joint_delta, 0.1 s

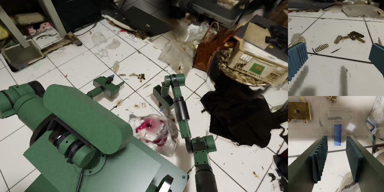R joints 152 -111 -131 -40 27 101 63, 482 46 38, -1 -1 -100, -34 -94 1, 26. L joints -63 -89 102 -128 20 36 -15, 464 395 92, 92 -1 -39, -1 -100 -2, 86. Camera 8 -137 974, 43 30 -85, 57 -82 0

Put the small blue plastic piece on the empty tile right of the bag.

R499499497506498494495501
